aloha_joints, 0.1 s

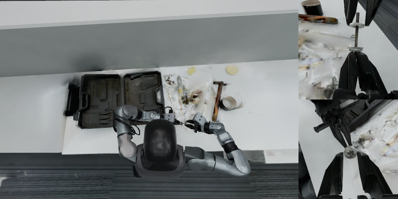R joints 27 -79 -20 -29 58 16 50, 174 -161 118, 26 76 -60, 84 -48 -24, 20. L joints -96 31 -127 -2 -76 -32 -8, 182 -119 81, -13 -93 -33, -99 14 1, 3. Camera -2 44 1022, 33 2 -94, 3 -100 -1
[-1.669, 0.534, -2.219, -0.036, -1.324, -0.558, -0.137, 0.04, 0.473, -1.375, -0.346, -0.513, 1.012, 0.280, 0.880, 0.24]

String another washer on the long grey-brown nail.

[-1.670, 0.533, -2.218, -0.038, -1.325, -0.557, -0.143, 0.00, 0.448, -1.379, -0.300, -0.515, 1.005, 0.269, 0.858, 0.43]
